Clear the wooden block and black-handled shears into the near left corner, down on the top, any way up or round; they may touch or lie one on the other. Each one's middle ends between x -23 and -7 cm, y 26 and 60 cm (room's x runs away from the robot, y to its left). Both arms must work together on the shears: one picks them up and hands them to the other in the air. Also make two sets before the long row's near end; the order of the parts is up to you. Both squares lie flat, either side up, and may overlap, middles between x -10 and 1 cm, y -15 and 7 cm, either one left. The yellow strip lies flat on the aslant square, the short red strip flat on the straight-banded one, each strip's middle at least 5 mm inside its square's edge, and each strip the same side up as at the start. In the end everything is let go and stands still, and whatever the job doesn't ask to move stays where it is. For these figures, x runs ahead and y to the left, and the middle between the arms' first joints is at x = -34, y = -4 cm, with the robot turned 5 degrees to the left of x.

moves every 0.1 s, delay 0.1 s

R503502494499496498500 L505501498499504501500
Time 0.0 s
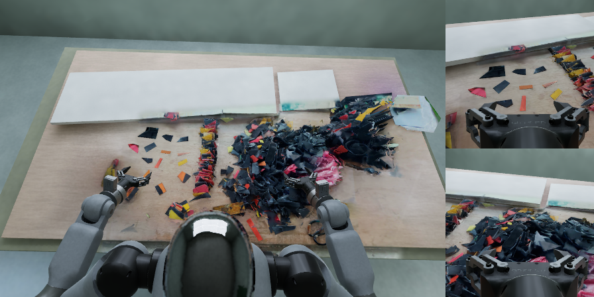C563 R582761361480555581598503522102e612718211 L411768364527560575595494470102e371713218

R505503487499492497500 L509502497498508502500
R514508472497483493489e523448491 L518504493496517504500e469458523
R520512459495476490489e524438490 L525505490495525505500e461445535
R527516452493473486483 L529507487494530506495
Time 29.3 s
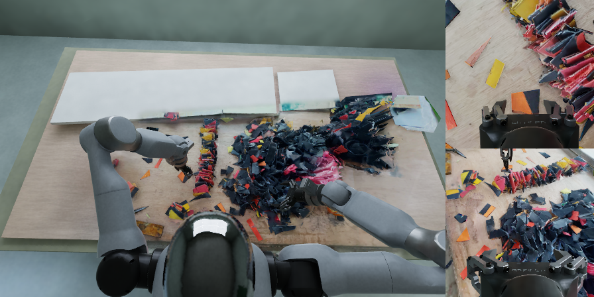C563 R558767332448581527548501588101e632647253 L454805369504600498580496440069e419650338

L500505499e511500503
L500504500e513498503
L499503501
L498503502
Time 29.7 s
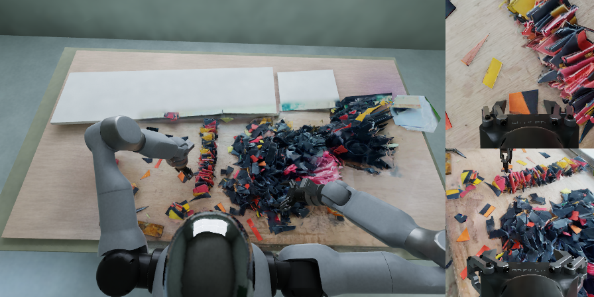C563 R558767332448581527548501588101e632647253 L454808368504600498580496441069e422651339

L499503501
L500503500
L500503500e507501502
L500504500e508501502
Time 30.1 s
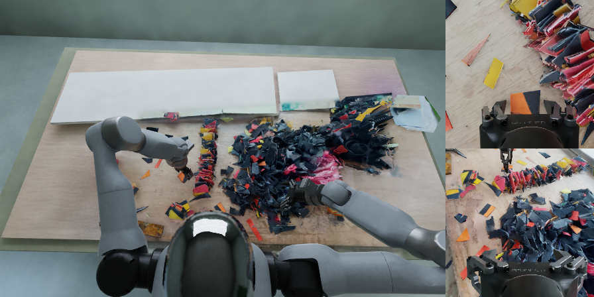C563 R558767332448581527548501588101e632647253 L454808369504600498581496441069e422651339

L500500500
hold
L500499499
hold
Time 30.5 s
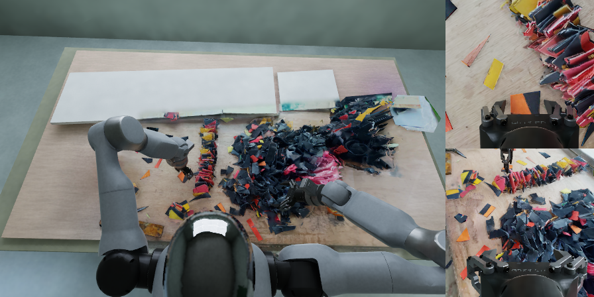C563 R558767332448581527548501588101e632647253 L454808369504600499581496441070e424650339

L500499498499500500488
L500499499500500500488
L500499499500500500460
L500500498499500500460
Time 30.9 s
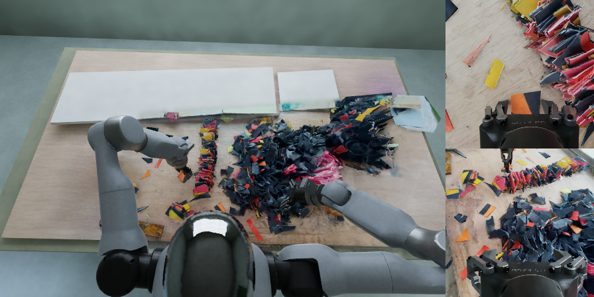C563 R558767332448581527548501588101e632647253 L454808369504600499581496441057e424650339

L500501497499500500460
L500501497499500500460
L500501498500500500460
L500501498
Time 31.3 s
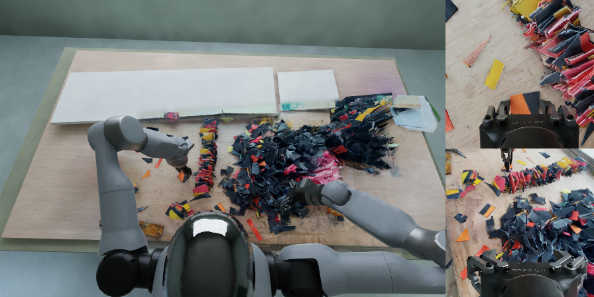C563 R558767332448581527548501588101e632647253 L454808369504600499581496441054e424650339

L500501498
L500501498
L500501498
L500501498
L500493495
L500485491
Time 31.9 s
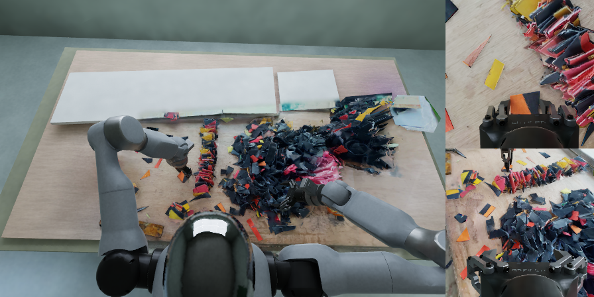C563 R558767332448581527548501588101e632647253 L454808369504600499581496441054e423649339

L498475475
L497471459
L500482439
L503493430
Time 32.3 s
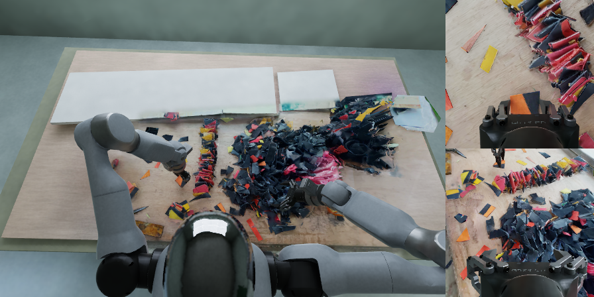C563 R558767332448581527548501588101e632647253 L453799358504600500581497441054e420641335

L519499431
L535498440e504508504
L553499458e510519511
L560501468
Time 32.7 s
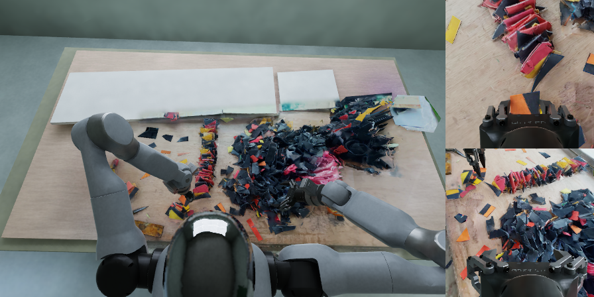C563 R558767332448581527548501588101e632647253 L462798334503600499581497442054e421640335

L554508481
L543515486e511539514
L524517495e492543511
L516516498
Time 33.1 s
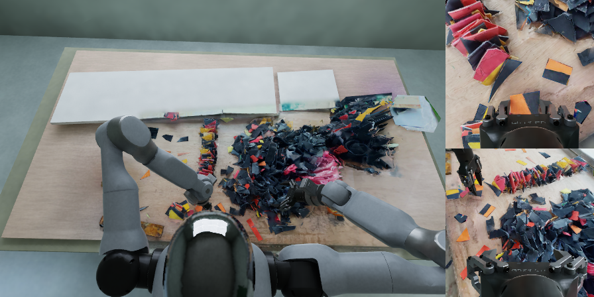C563 R558767332448581527548501588101e632647253 L480803325503600498580496441054e428651340

L506511503
L503507504e485522501
L502503505501500500514e479521500
L502501502500500500512
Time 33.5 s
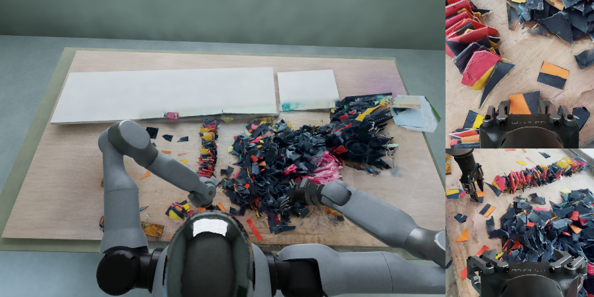C563 R558767332448581527548501588101e632647253 L482807324503600498580496441054e424661341

L503499503500500499510
L501499504e496502499
L501499504
L501499503
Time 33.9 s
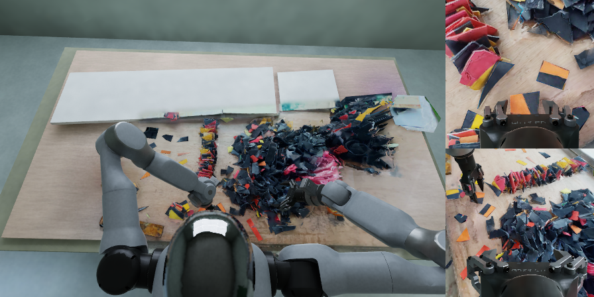C563 R558767332448581527548501588101e632647253 L482807324504600498580495441064e422663341

L501500502
L500500502
hold
hold
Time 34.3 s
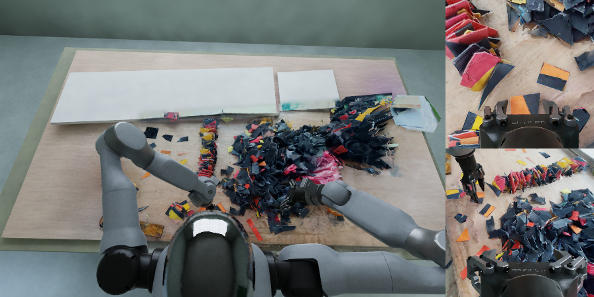C563 R558767332448581527548501588101e632647253 L483807325504600498580495441064e421663341

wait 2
L497493501500501500500
L494486502500502500500
L478478506500505500500
L462475508500508500500e461474483
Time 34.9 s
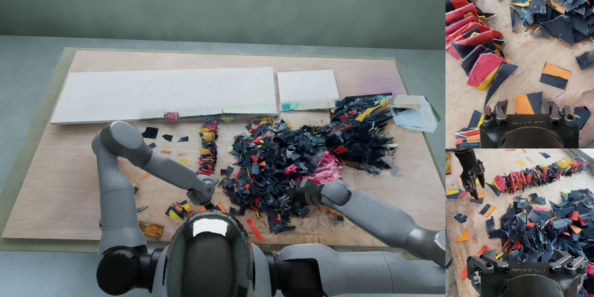C563 R558767332448581527548501588101e632647253 L480803326504600498579495439064e418660340

L446485514500508501493e455476479
L442495515499508501493
L448500529499508501489
L458500544500508501493
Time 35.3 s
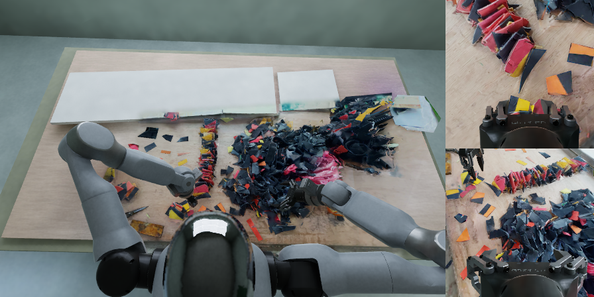C563 R558767332448581527548501588101e632647253 L461798333504600497570495429058e403652333

L473500560501507501490e513481501
L483500565501507501493e530482509
L490498572502508501491
L491499571501506501494
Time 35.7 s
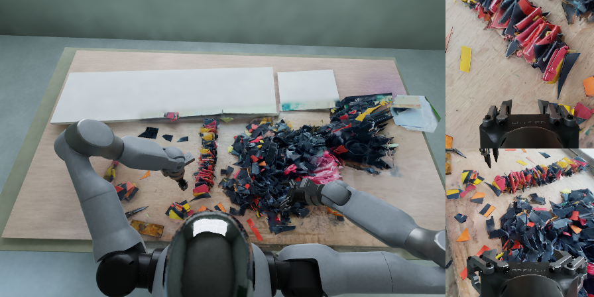C563 R558767332448581527548501588101e632647253 L452798354504600496560495420047e406647333

L494502567501506501492e536503514
L496503564502507500494e542504515
L494508553502506501495
L493513541501504501500
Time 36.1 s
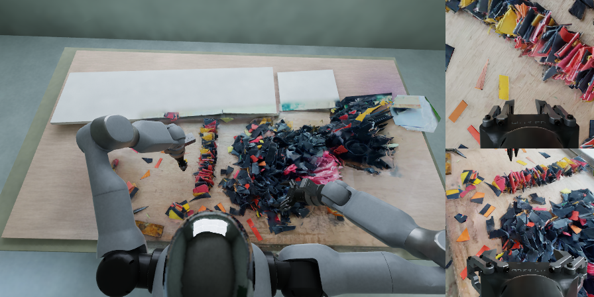C563 R558767332448581527548501588101e632647253 L451800381503600496551495414038e419650338

L497514524
L497511515501501500500e517508505
L498506507e513501503
L498502502
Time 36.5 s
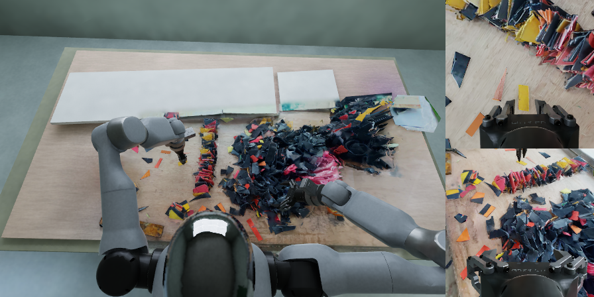C563 R558767332448581527548501588101e632647253 L450804387503600496549495413037e424654340

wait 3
L500503500
L501506500
L501506499500501500500
L500505500
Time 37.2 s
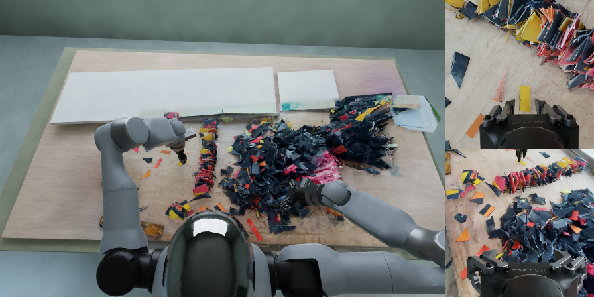C563 R558767332448581527548501588101e632647253 L450805388503600496549495413037e426655341

L500505501
L499505500e507502502
L500504500e508501501
L499503500
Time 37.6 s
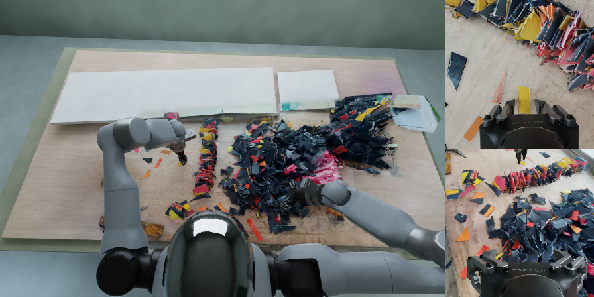C563 R558767332448581527548501588101e632647253 L450807387503600496548495412037e427656341

L500503501
L500504500
L500504500
L500500500
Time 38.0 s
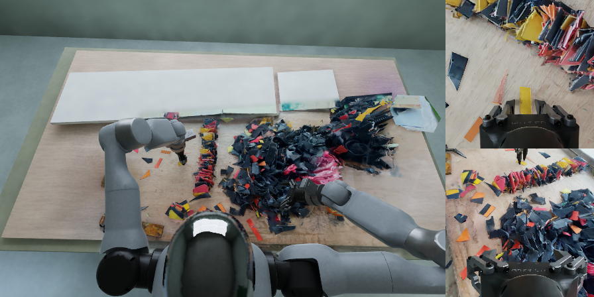C563 R558767332448581527548501588101e632647253 L450808388503600497548496412036e428656341

L500500500
hold
hold
hold
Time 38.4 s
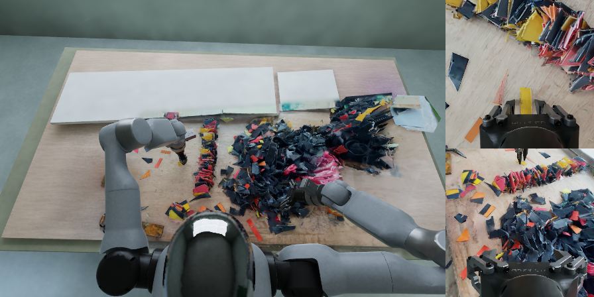C563 R558767332448581527548501588101e632647253 L450808388503600496548496412036e428657341

L499502500
L500502500500500500491
L500502500500500500491
L500502498500500500466
L501502497500500500470
L501502497500500500480
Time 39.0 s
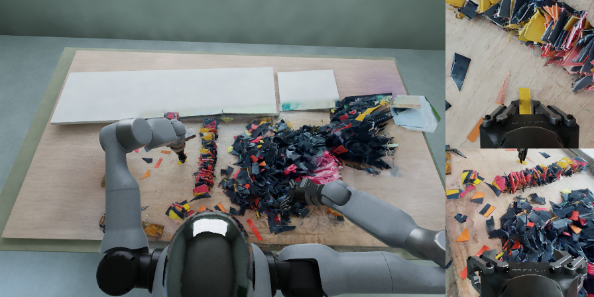C563 R558767332448581527548501588101e632647253 L450808389502600497548496412021e428657341

L501501497499500500480
L501501497499500500480
L501502497
L500501498
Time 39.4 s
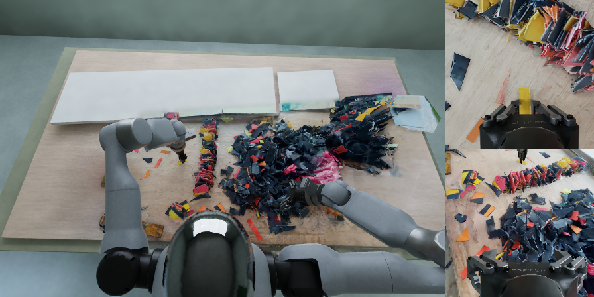C563 R558767332448581527548501588101e632647253 L450808389502600497548496412021e428656341

L500501498
L500501498
L500501498
L501493494
L501484490
L501475472
L502472456
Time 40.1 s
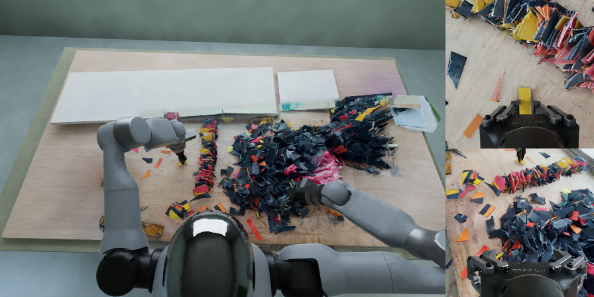C563 R558767332448581527548501588101e632647253 L450804386502600497548497412021e427652340

L505484434
L506495424
L509500421
L512498423
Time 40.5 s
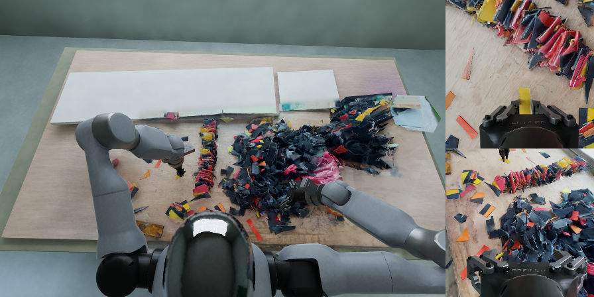C563 R558767332448581527548501588101e632647253 L450799363501600498549497413021e421641335

L525498429
L535498433
L549498445
L556500454
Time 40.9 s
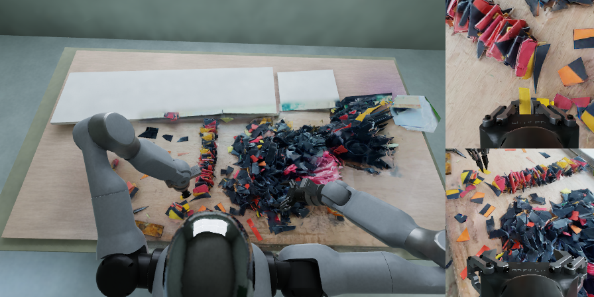C563 R558767332448581527548501588101e632647253 L462799334501600497549497413021e424641335

L553506469
L544511476e514532513
L527515487e498536511
L517516494
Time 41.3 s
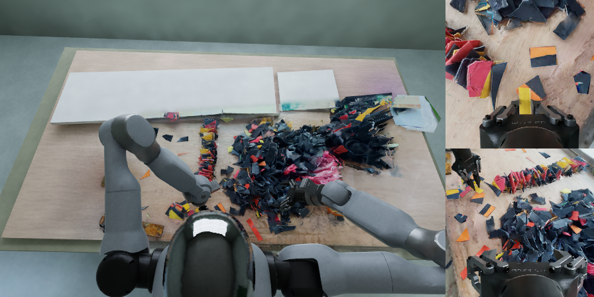C563 R558767332448581527548501588101e632647253 L478802323502600496548496412021e432647339

L507512501
L504508503e492515503
L502503504501500499514e487512501
L501501502500500499506
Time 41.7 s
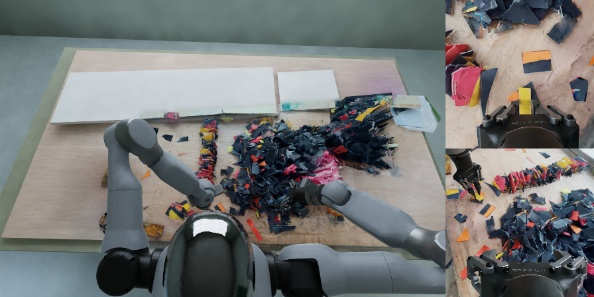C563 R558767332448581527548501588101e632647253 L481806322502600496548496412021e431655341

L502499502500500500510
L502499502
L502499503e495503500
L501499503e494503500
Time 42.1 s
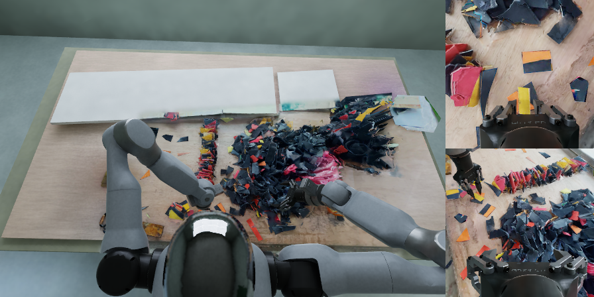C563 R558767332448581527548501588101e632647253 L481806322502600496548496412031e429657341

hold
hold
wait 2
L496492502500498500500
L492485504501496500500
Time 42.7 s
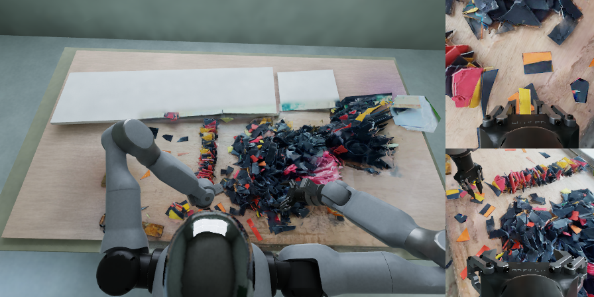C563 R558767332448581527548501588101e632647253 L481806323502600496549496413031e427657341

L474480514501492500500
L459480520500488499500
L444488530500486500500
L442496531499487500500e465479481
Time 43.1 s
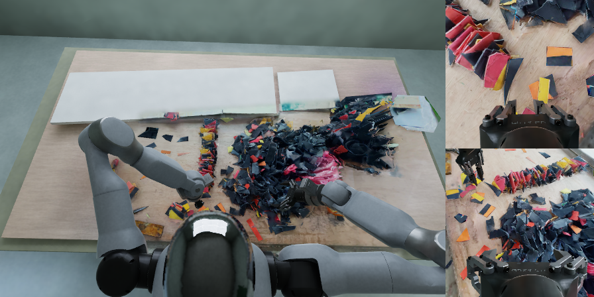C563 R558767332448581527548501588101e632647253 L470799330504600497559496420031e415650337

L442501539500486501500e478481484
L445500549501485501500
L450500554501485500500
L452500558501485501500e496494495
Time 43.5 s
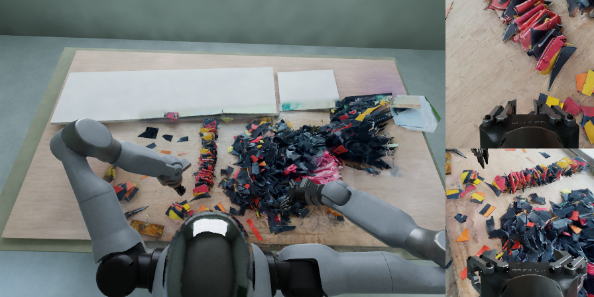C563 R558767332448581527548501588101e632647253 L449799345504600497574494433031e404644331

L455500560501485501500e507495501
L455499562502486501500
L455500560502486501500
L456503556501486501500e511511510
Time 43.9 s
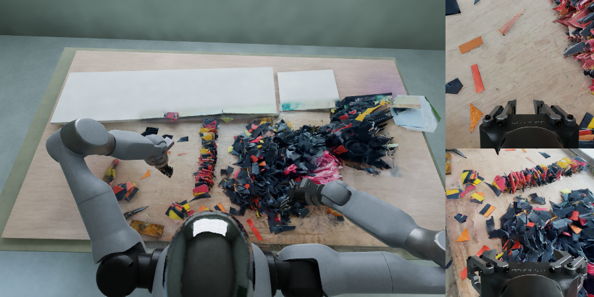C563 R558767332448581527548501588101e632647253 L430798370505600498587495450031e404645331

L464509546501488501500e519513514
L469513539501490502500
L481514522500494501500
L488512513501496501500e516510509
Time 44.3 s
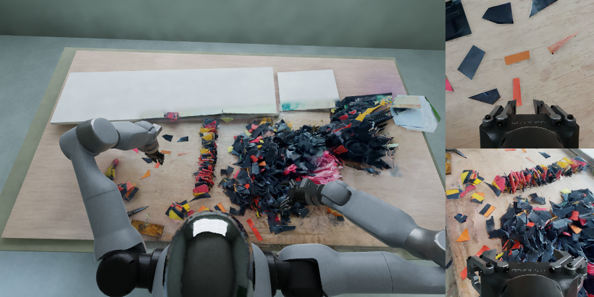C563 R558767332448581527548501588101e632647253 L421802384505600499593495462031e408650334

L495506505e516502507
L496503501
L497501500
hold
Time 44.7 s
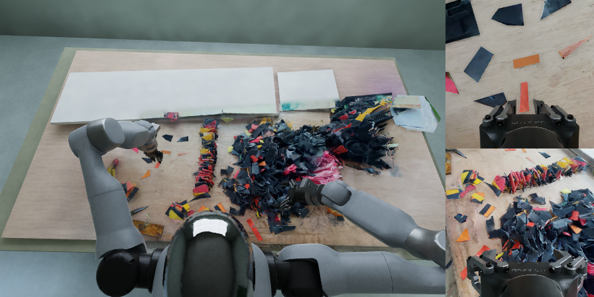C563 R558767332448581527548501588101e632647253 L419804386504600500593496465031e411652336

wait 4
L500503500
L500506500
L500505500
L501504501e518501506
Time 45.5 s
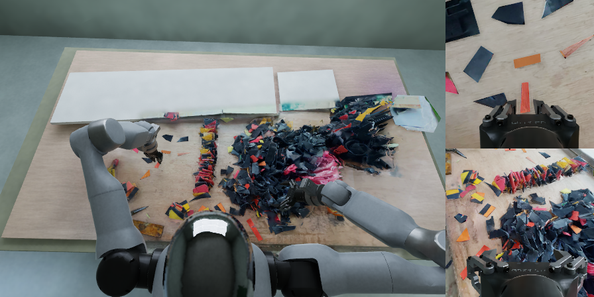C563 R558767332448581527548501588101e632647253 L418806386504600500593496465031e412652337

L501505502e522501507
L498504500
L496504499
L499503500
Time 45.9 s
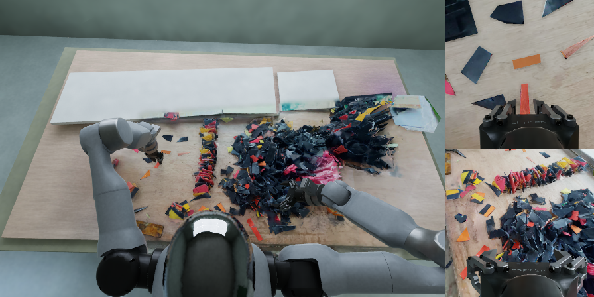C563 R558767332448581527548501588101e632647253 L419807386504600500593496465031e418653338

L500503500e509503503
L500504500e511503503
L500500500
L500500500
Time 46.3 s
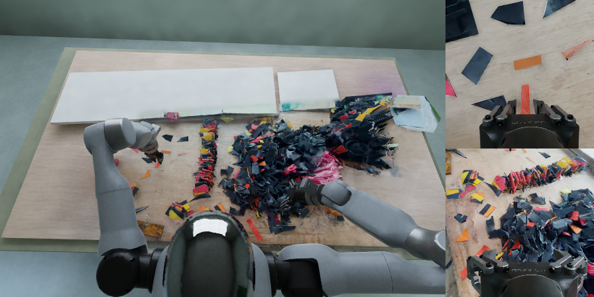C563 R558767332448581527548501588101e632647253 L419808387504600500594496465031e420653339

L500499499
hold
L500500499
L500501499
L500501500500500500491
L500501500500500500491
L501501499500500500470
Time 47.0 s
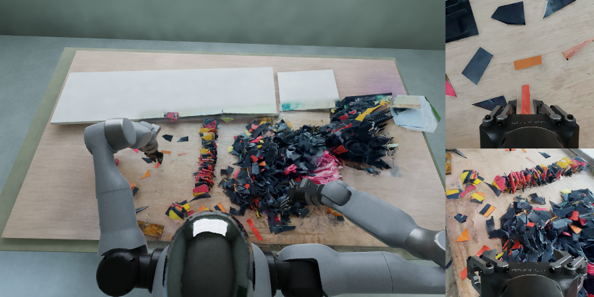C563 R558767332448581527548501588101e632647253 L418808387504600500594496465027e420653339

L501501499500500500475
L501501499500500500485
L500501499500500500486e506500501
L500501499500500500486e506500501
